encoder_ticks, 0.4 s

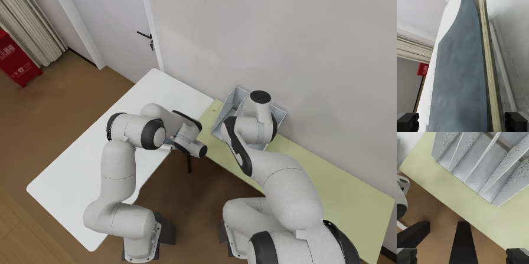R joints -1 -38 0 -158 1 120 45, 331 -253 382, -1 2 -100, -1 -100 -2, 78. L joints -11 44 -18 -124 101 112 -43, 500 111 61, 57 63 -52, -12 -56 -82, 78. Camera -109 -48 1244, 48 0 -88, -3 -100 -2
2042,1616,2047,250,2058,3409,2558,78,1918,2552,1841,642,3193,3323,1554,78

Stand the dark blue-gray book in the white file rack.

2042,1616,2047,250,2058,3409,2558,78,1944,2548,1847,645,3208,3365,1564,78
